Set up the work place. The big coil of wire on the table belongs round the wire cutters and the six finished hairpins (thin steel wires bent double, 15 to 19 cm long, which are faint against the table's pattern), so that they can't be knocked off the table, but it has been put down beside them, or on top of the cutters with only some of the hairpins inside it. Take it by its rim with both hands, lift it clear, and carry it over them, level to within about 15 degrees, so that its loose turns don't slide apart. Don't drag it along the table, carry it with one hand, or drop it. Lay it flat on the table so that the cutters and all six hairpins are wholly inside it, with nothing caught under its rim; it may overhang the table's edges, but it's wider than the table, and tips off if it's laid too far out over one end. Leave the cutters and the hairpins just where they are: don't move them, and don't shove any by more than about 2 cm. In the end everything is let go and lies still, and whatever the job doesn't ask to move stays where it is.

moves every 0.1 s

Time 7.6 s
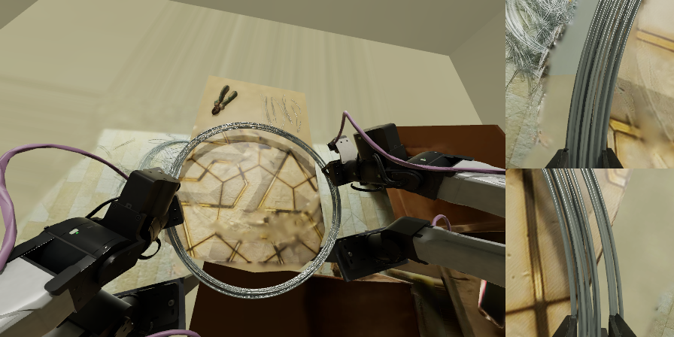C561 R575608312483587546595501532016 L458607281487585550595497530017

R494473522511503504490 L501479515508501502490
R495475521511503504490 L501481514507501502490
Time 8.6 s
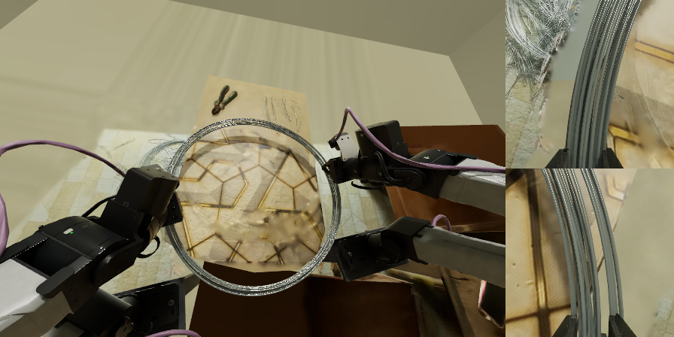C561 R575606314483586549595501532016 L457605282485584552595498530017

R496482517509503503490 L503488510505502500490
R497484515508503503490 L503489509504502500490
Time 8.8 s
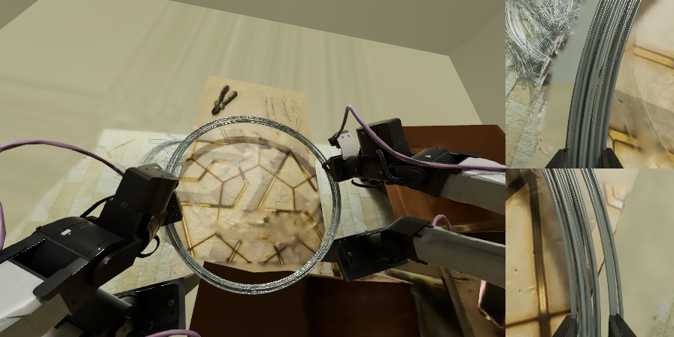C561 R574605315483585550595500532016 L457605283485583553595497531017

R498487512507503503490 L503491508503502500490
R498488512506503503490 L504492507503502500490
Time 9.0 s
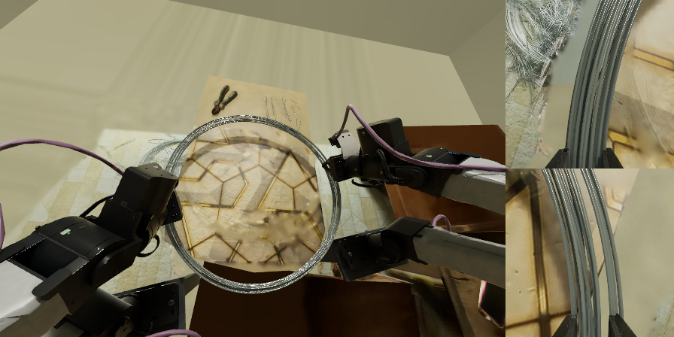C561 R574604315482585550595500532016 L457604283485583554595498531017

R498489511506503503490 L504492507503502500490
R498489511506503503490 L504493507503502500490
R498489511506503503490 L504493507503502500490
R498489511506503503490 L504493507503502500490
R498489511506503503490 L504493506503502500490
R498490511506503503490 L504493506503502500490
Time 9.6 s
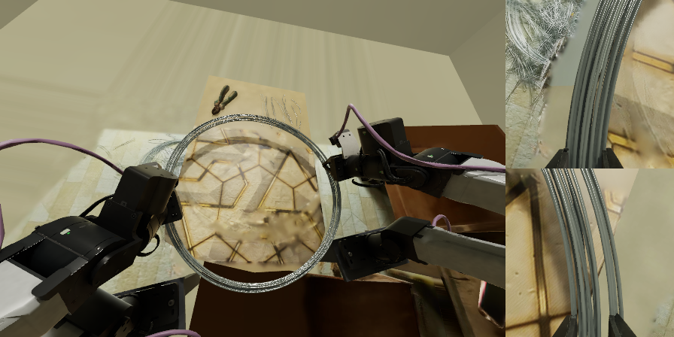C561 R575604315482584551595500532016 L457604283485583554595498531017

R498491510505503503490 L503494505
R498492509504503503490 L504495504
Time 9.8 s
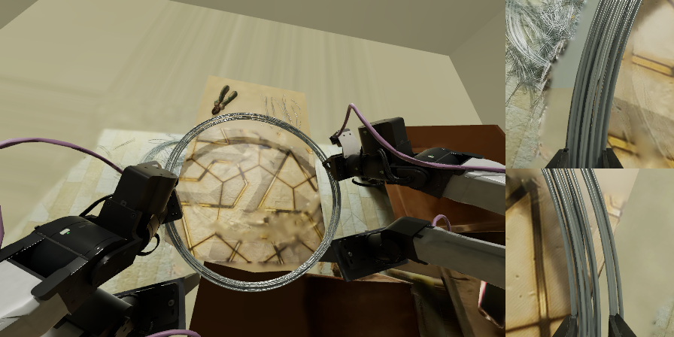C561 R574604316482584552595500532016 L457604284484582555595498531017

R498493508504503503490 L504496503
R498493508504503503490 L504496503
R498493508504503503490 L504496503
R498494508504503503490 L504496503
R498494508504503503490 L504496503
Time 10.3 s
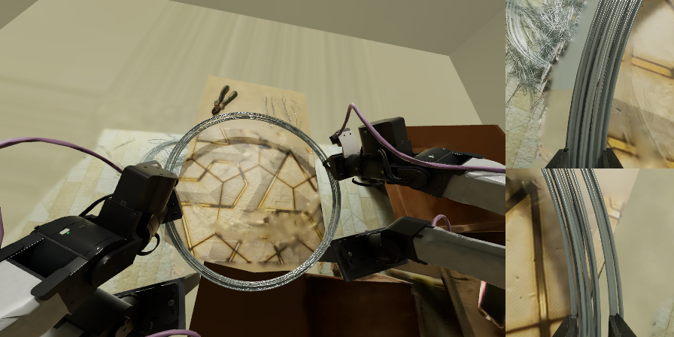C561 R574603316482583552595500532016 L457603284484582555595498531016

R498494508503503503490 L504496502
R499495507503503502490 L504497502
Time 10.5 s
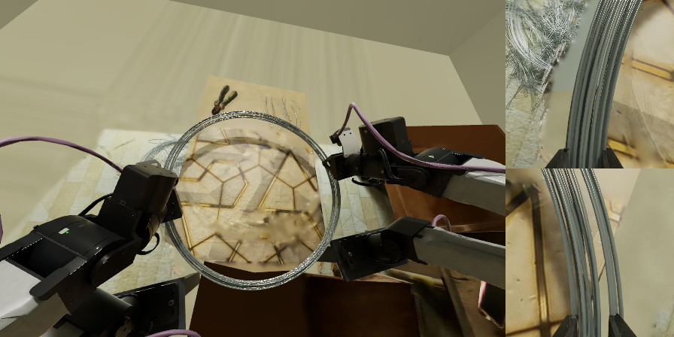C561 R574603316482583553595500532016 L457603284484581556595498531016

R499495506502503502490 L505498501
R499496506502503502490 L505499501
R499496506502503502490 L505499500
R499496505502503502490 L505499500
R499496505502503502490 L505499500
R500496513502503502490 L505499508
R500496520502503502490 L506499515
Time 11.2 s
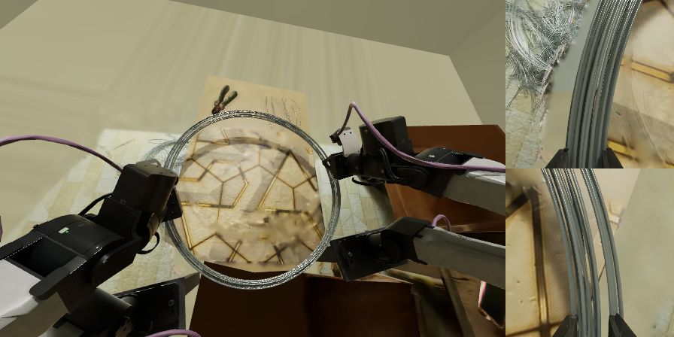C561 R574603317482583553595500532016 L457602285483581556595498531016

R501496536502502502490 L508498532500502498490
R501497548501502502490 L508499544500502497490
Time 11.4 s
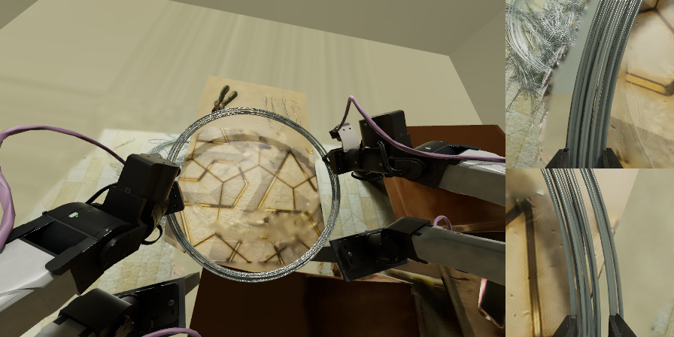C561 R575603322482583552595500532016 L457602290483582555595499531016

R502496561501502503490 L510498557500503497490
R502495569502502503490 L510496565501503497490
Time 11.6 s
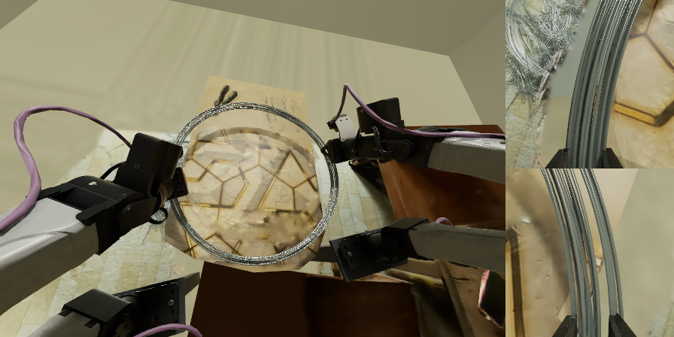C561 R575602331483584551595500532016 L458602299483583554595499531016

R502494573502501503490 L511495570502503497490
R502495574502501503490 L511495571502503496490
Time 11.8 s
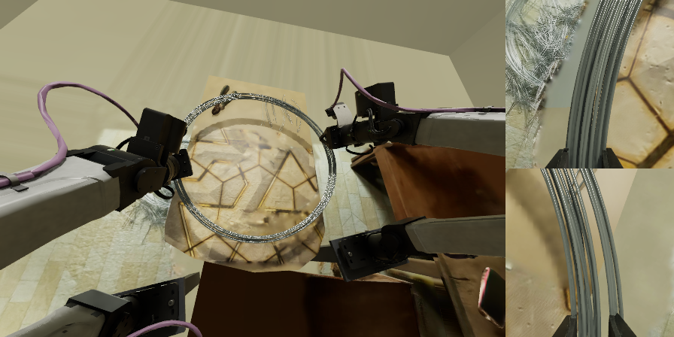C561 R576601343483584552595500532016 L458601311483582554595499531016

R502496572501501503490 L511495569501503496490
R502498569500501503490 L511496567500503496490
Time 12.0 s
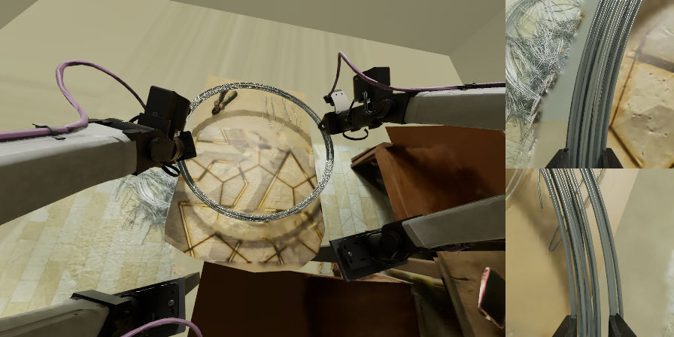C561 R577600356482583553595500532016 L459600324483581556595499531016

R503500566499501503490 L511497565499503496490
R503502563497501503490 L512499562497503496490
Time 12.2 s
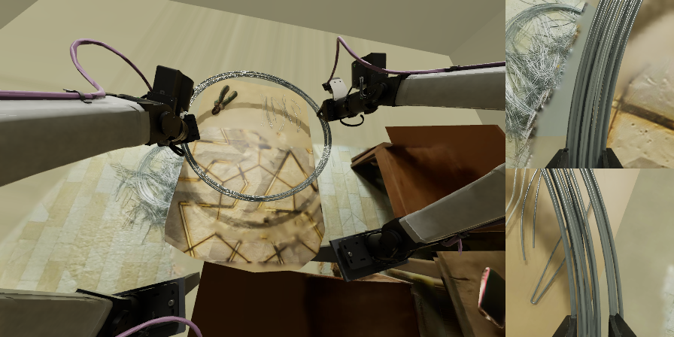C561 R577598368482581555595499532016 L459598336482580557595499531016

R503505561496501503490 L513500559496503495490
R503506559495501502490 L513502557495502495490
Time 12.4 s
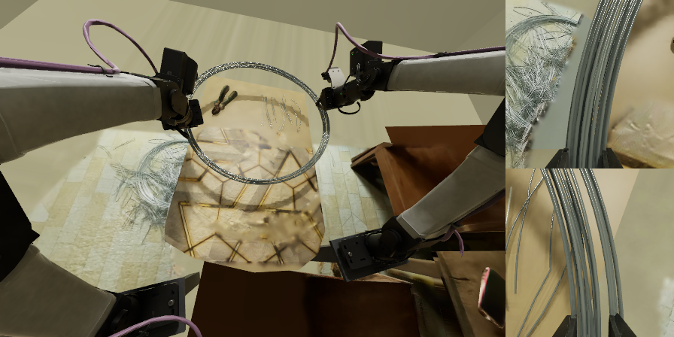C561 R578597380482581556595499532016 L460597349482579558595499531016

R503509557495501502490 L513504554495502495490
R503511556494501502490 L513505553494503494490
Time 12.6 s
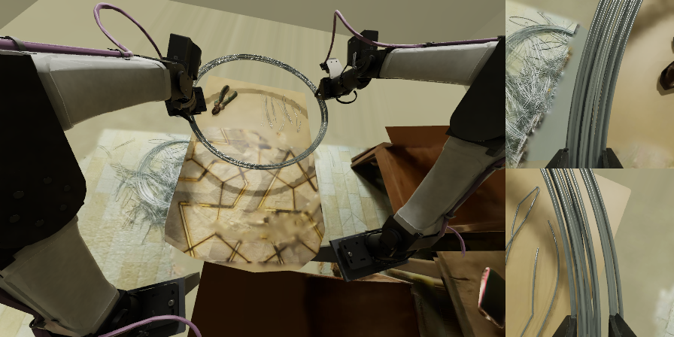C561 R579596392482580557595499532016 L461597360482579559595499531016

R502519550494501503490 L513513547494503494490
R502527545493501503490 L512520542494503494490
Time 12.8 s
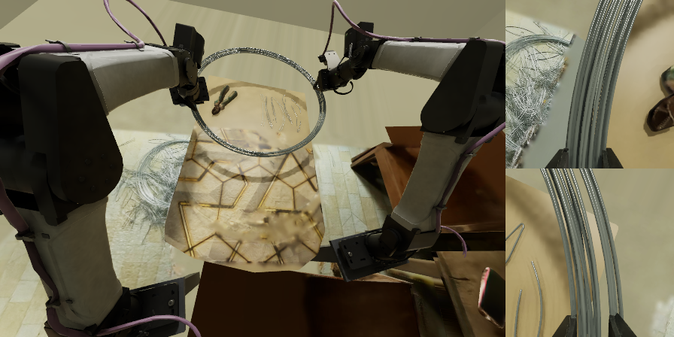C561 R579596403482580557595499532016 L461597371482578559595499531016

R502531529492501503490 L512524526493503494490
R501533517492501502490 L512525515492503494490
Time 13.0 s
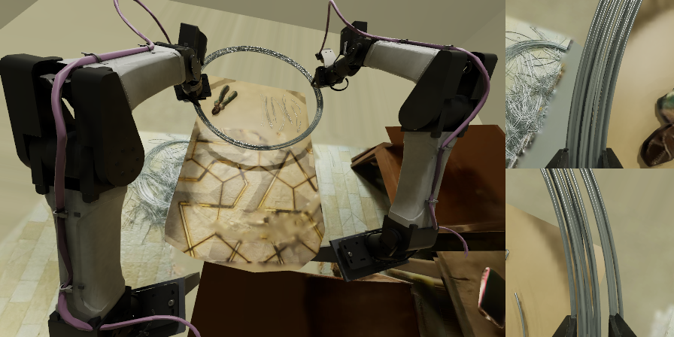C561 R579600409482580557595499532016 L461600377482579559595499531016

R501534501491501503490 L511525501492503494490
R501533494492501503490 L511525494493503494490
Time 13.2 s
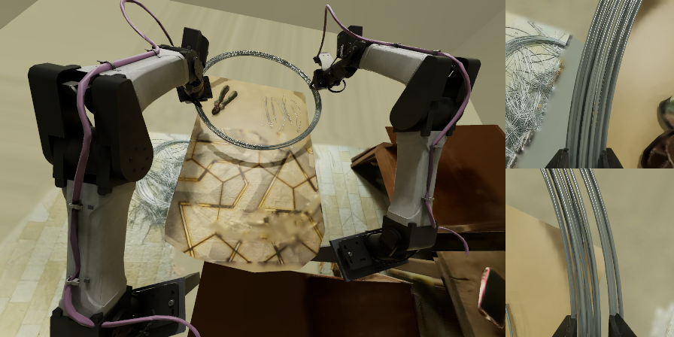C561 R580603410482582555595499532016 L462604379482580557595499531016

R499531493494501503490 L510523492495503495490
R499530495496501503490 L510523494496503495490
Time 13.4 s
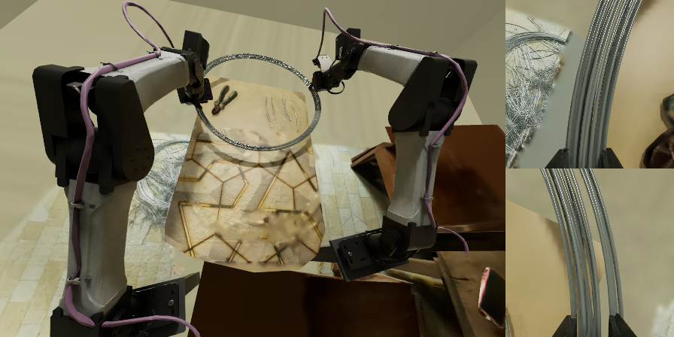C561 R580605410482582554595499532016 L462605378483581556595499531016

R499532496496501503490 L510526495497503495490
R499535496496501503490 L509528495497503495490
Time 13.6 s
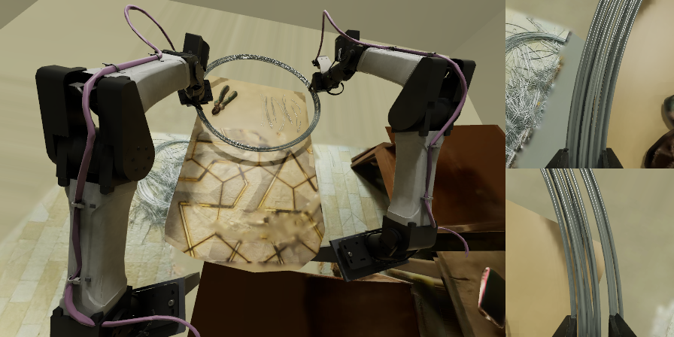C561 R580606410482582554595499532016 L462607378483581556595499531016

R499536495496501503490 L509528494496503495490
R499535493495501503490 L509527493496503495490
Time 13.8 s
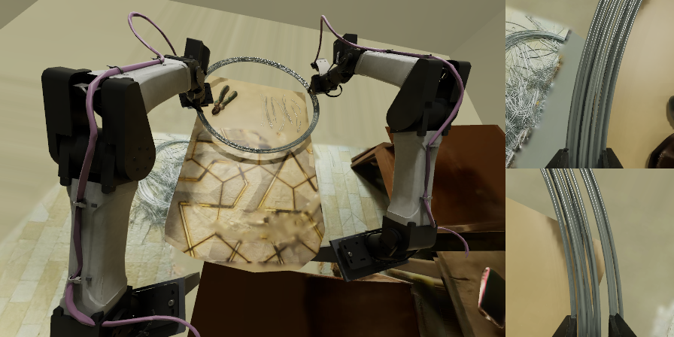C561 R580609410483582554595499532016 L462609378483581556595499531016

R499533491494501503490 L509525491495503495490
R499531490494501503490 L509523490494503495490
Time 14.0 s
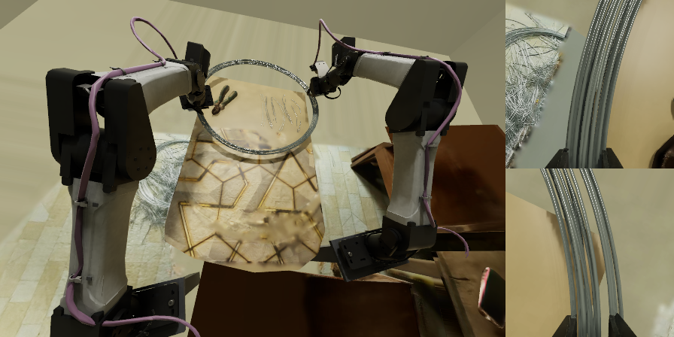C561 R580611410483583553595499532016 L462611378483582555595499531016

R500531488493501503490 L509523489494503495490
R500532487492501503490 L509524487493503496490
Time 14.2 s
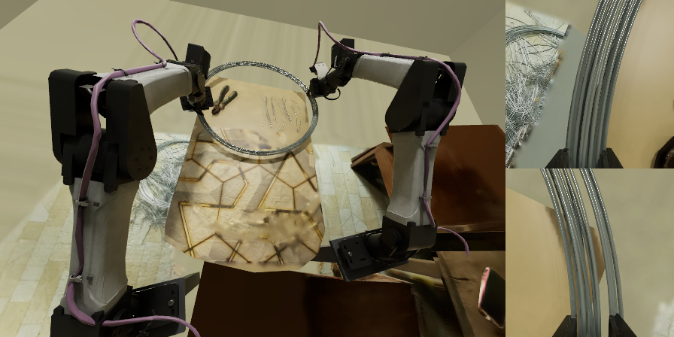C561 R580612410483583553595499532016 L462612378483582555595499531016

R500533485491501503490 L508526485492503496490
R500535483490501503490 L508529483490503496490
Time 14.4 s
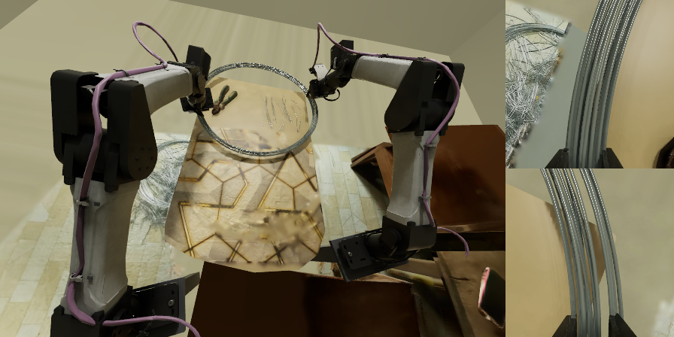C561 R580613409483584552595500532016 L462613377483583554595499531016

R500536482489501503490 L508531481489503496490
R501537480489502502490 L507533478488503496490
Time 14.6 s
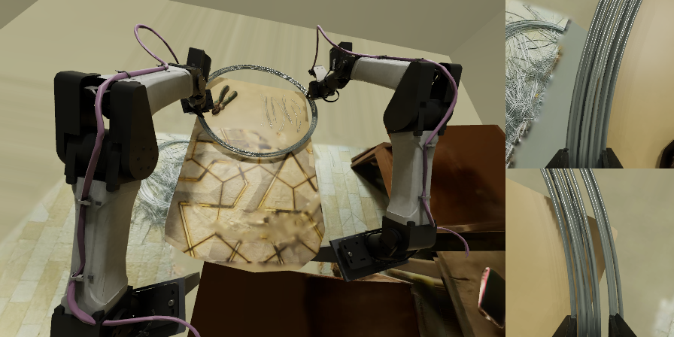C561 R580615409483584551595500532016 L462615377483583553595499531016

R500533480489502503490 L507529479489503496490
R500528482490502503490 L507525480490503496490
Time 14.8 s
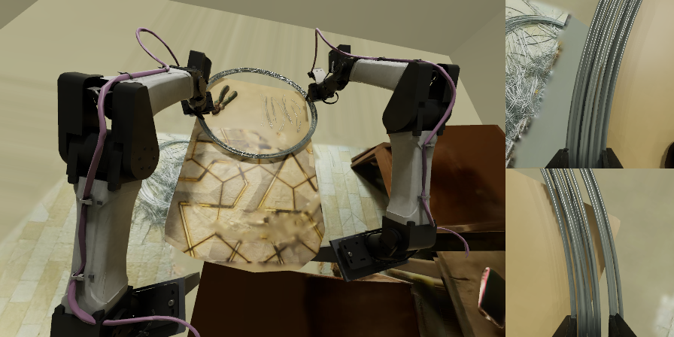C561 R580617408483585549595500532016 L463617376484584552595500531016

R500525484491501503490 L507521482491503497490
R500523485492501503490 L506520483491503497490
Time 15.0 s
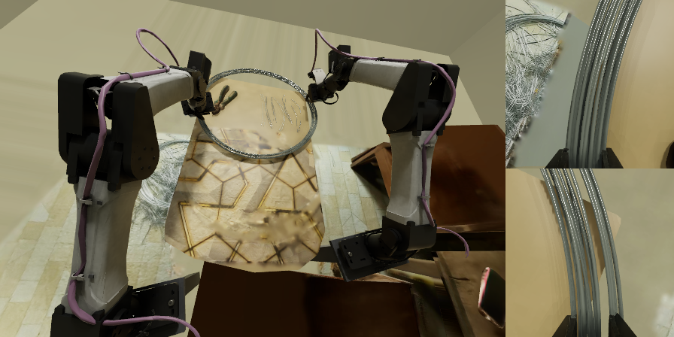C561 R580617408484586549595500532016 L463617376484584551595500531016

R500523485492501503490 L506520483491503497490
R500523485492501503490 L506520483491503497490
R500523485492501503490 L506520483491503497490
R500523485492501503490 L506520483491503497490
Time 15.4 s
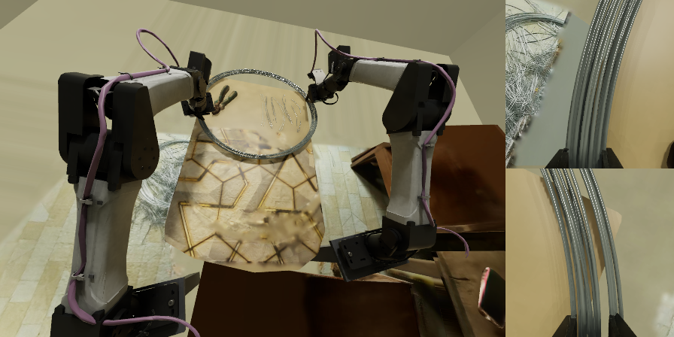C561 R581618407484586548595500532016 L463618375484585550595500531016

R499521486493501503490 L506518484492503497490
R499517490494501503490 L506515487494503497490
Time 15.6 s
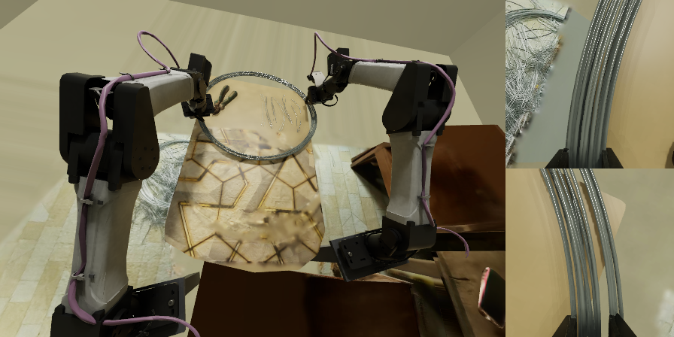C561 R581619407483586547595501532016 L463619375484585550595500530017

R499514491495501503490 L506513488494503497490
R499513490494501503490 L506512488494503497490
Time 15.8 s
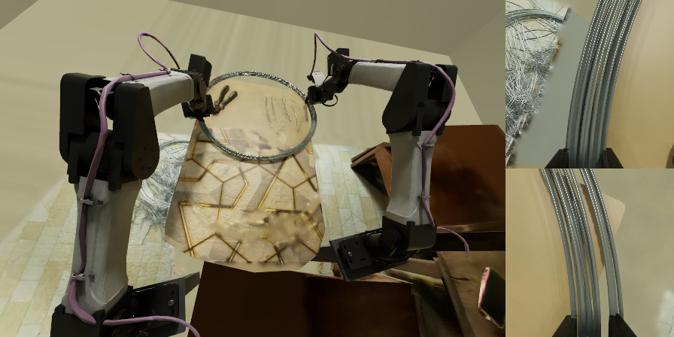C561 R581619407483586548595501532016 L463619375484585550595500530017

R499514490494501502490 L506511488494502497490
R499513490494501502490 L506511488494502497490
R499513490494501502490 L505511488493502497490
R499513490494501502490 L506511488493503497490
R499513490494501502490 L506511488494503497490
R499513490494501502490 L506510489494502497490
R499513490494501502490 L506510489494502497490
R499513490494501502490 L506511488494503497490
R499513490494501502490 L506510489494503497490
R499512491495501502490 L506511488494502497490
R499512491495501502490 L506511488494502497490
R500512491495501502490 L506510489494502497490
R500512491495501501490 L506510488494502497490
R500512491495501501490 L506510488494502497490
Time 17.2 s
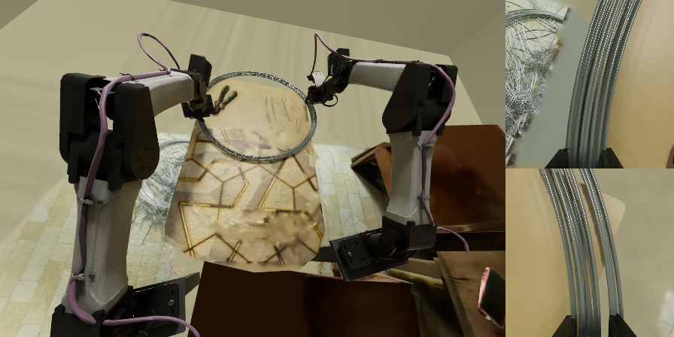C561 R581619407483586548595502531016 L463619375484585550595500530016

R500512491495501501490 L506510489494502497490
R500512491495501501490 L506510489494502497490
R500512491495501501490 L506510489494503497490
R500512491495501501490 L506510489494502497490
R500511491495501501490 L506510489494502497490
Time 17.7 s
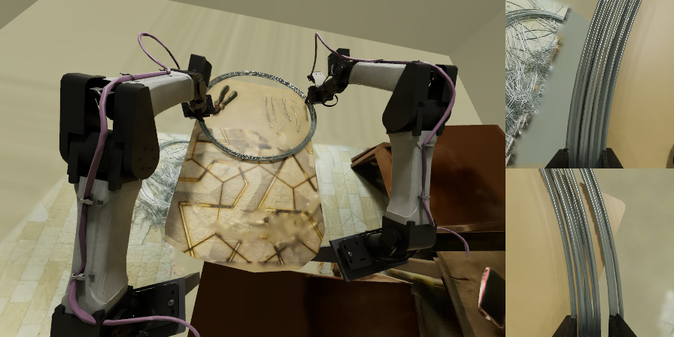C561 R581619407482586547595502531016 L463619375484585550595500530016

R500511491495501501490 L506510489494502497490
R500511492495501501490 L506510489494502497490
R500511491495501500490 L506510489494502497490
R500514490494501500490 L506513487493502497490
R500516488494501500490 L505515486492502497490
R501518487493501500490 L505517485492502497490
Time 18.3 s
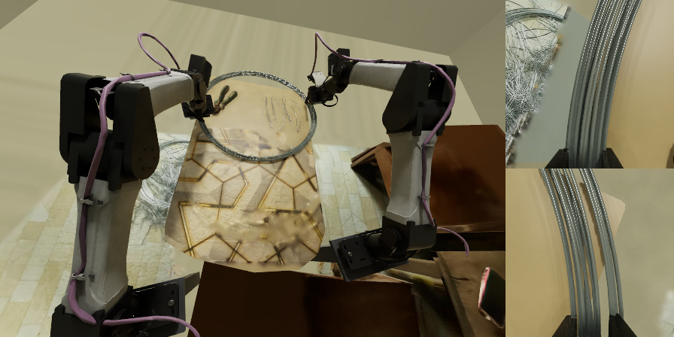C561 R581619407482586547595502531016 L463619375484585550595500530017

R501521485492501500490 L505519484491503498490
R501520485492501500526 L505518484492503498524
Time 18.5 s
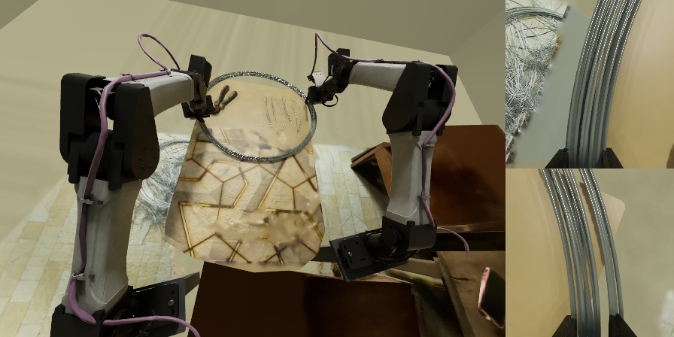C561 R581619407482586547595503530018 L463620374485586549595499530018

R501520485492501500526 L504517485492503498524
R500520485492499498521 L503515487493501499521
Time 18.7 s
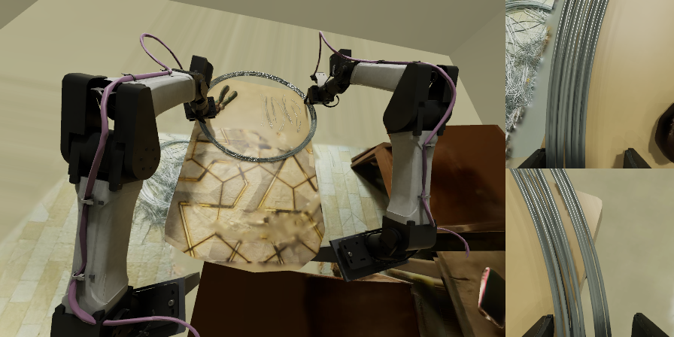C561 R583620407483586548597508521040 L466620373490587547597498524039

R494519484493492495500 L493515490495497501500
R491518484494488494500 L491514491496495501500
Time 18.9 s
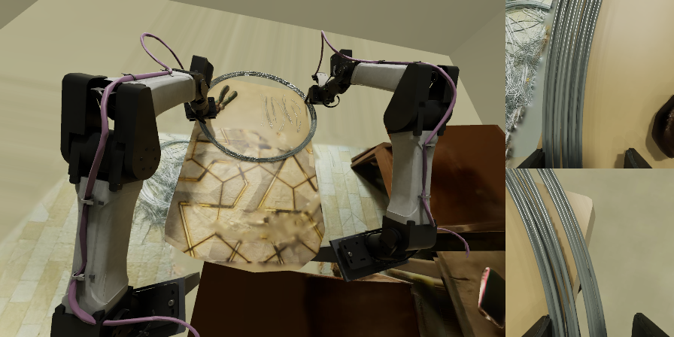C561 R583620407482586548598510518040 L466620373490588547597498523040

R491518484494487493500 L491514491496495501500
R491511484495486492500 L491507491496494501500
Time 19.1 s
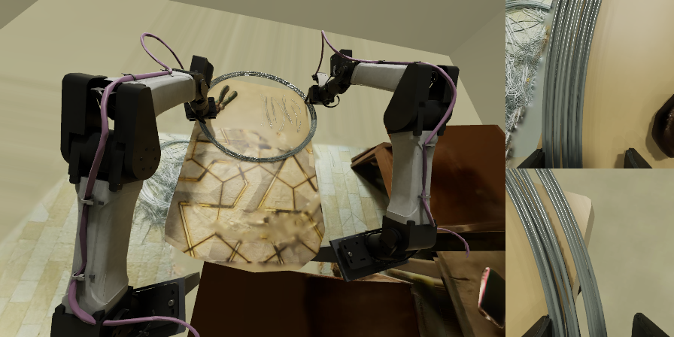C561 R583620407482586548598510517040 L466620373491588547597498523040

R491504484495485492500 L491500491496494501500
R492489480495485492500 L492485488496494501500
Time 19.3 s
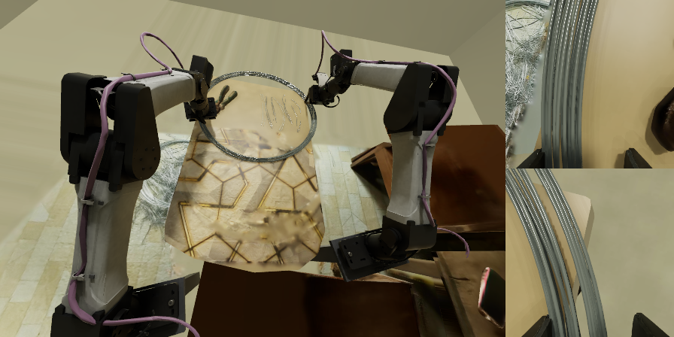C561 R583620407482586548598510517040 L467620372492589545597498522040

R494473476495485492500 L492470486497494501500
R497456469495485492518 L493452483500493502518
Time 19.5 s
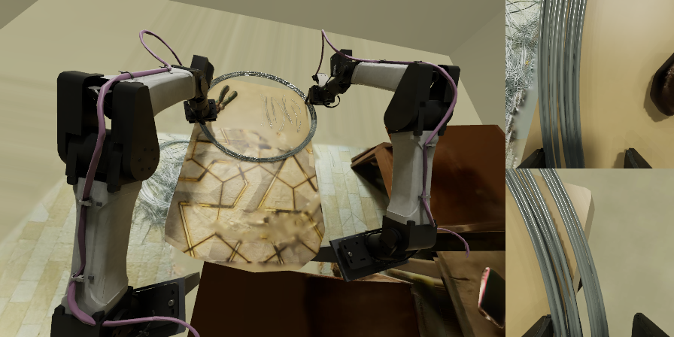C561 R583620405483588545598511517044 L468619367494592539598498521044

R499438464496485492518 L492435484504492503518
R501428464500485493528 L491429486507491503528
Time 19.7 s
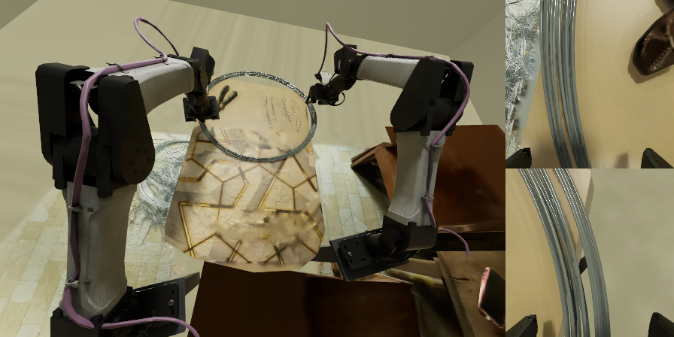C561 R584613401483589542598511516062 L470611363495593537598498519062

R502428465502484493519 L490433485508491504518
R499450471501484493510 L487457492507490504510
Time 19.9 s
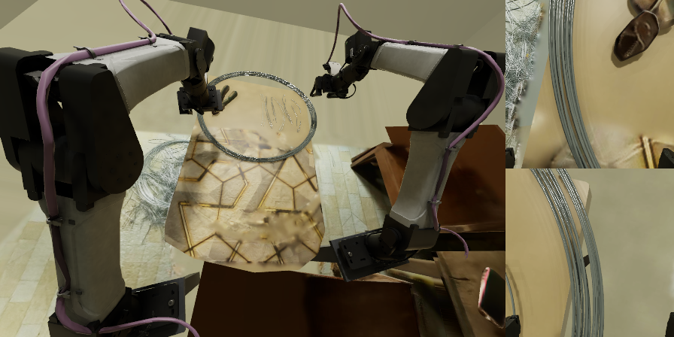C561 R586602399483588545598511515076 L472600360496592540598496519075

R496473477499484492500 L484479497505490505500
R492491482498483492500 L482493504505489505500
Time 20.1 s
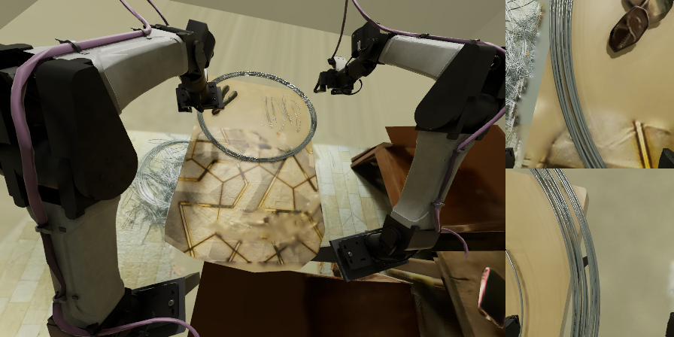C561 R587599397484588545598511515076 L472598358496592539598496519075

R491495483498483492500 L480497507505489505500
R491494485499483492500 L481495509506490505500
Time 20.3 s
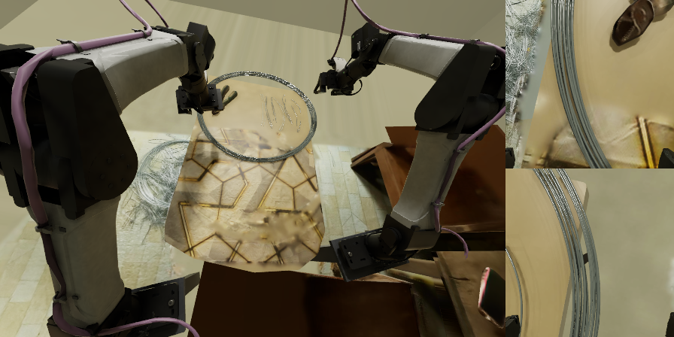C561 R587599397484588544598511515076 L472599358496592538598497519075

R490493486499483492500 L481493511507490505500
R491492487500483492500 L481492512507490505500
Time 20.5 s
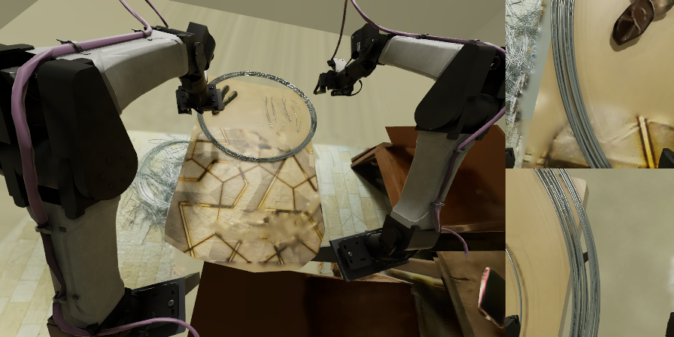C561 R587600397484588544598511514076 L472599357496593538598497519075

R491492487500483492500 L481492512507490505500
R491492488500483492500 L481492512507490505500
